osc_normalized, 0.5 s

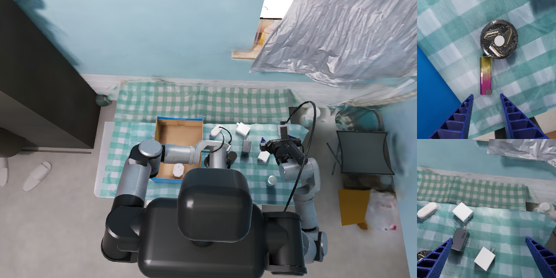R 405 -294 223, 71 12 -70, 17 -99 0, 103. L 279 -45 71, 7 -4 -100, -44 -90 0, 41. Camera 27 -12 1341, 30 1 -95, 3 -100 0

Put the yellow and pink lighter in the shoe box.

[-0.015, -0.026, 0.021, 0.001, 0.014, 0.001, -1.00, 0.001, -0.003, -0.079, -0.026, -0.032, -0.013, 0.23]
